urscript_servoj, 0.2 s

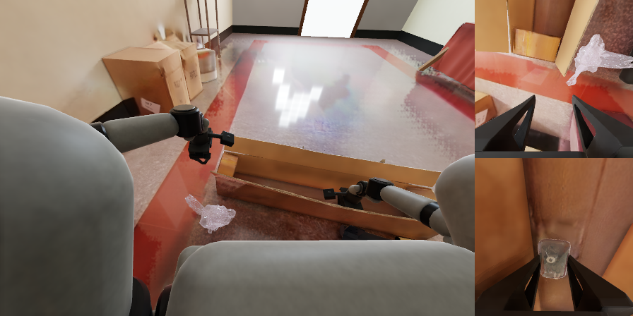R joints -13 54 -30 -77 -25 11 -58, 424 -411 35, -4 3 -100, 98 -22 -4, 41. L joints -51 55 -59 -119 -17 51 -67, 503 178 301, 17 1 -98, -98 0 -17, 63. Torso joints 11. Base. Camera 63 60 732, 70 -1 -71, 0 -100 0
servoj([-0.2243, 0.9447, -0.5233, -1.3427, -0.4337, 0.1847, -1.0177]) # right
rq_move(138) # right
servoj([-0.8824, 0.9686, -1.0237, -2.0853, -0.3048, 0.8934, -1.1712]) # left
rq_move(78) # left
set_torso([0.011])
set_base([0.000, 0.000, 0.0000])

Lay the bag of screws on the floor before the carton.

servoj([-0.2544, 1.0706, -0.5625, -1.5004, -0.3376, 0.2531, -1.0476]) # right
rq_move(255) # right
rq_move(77) # left
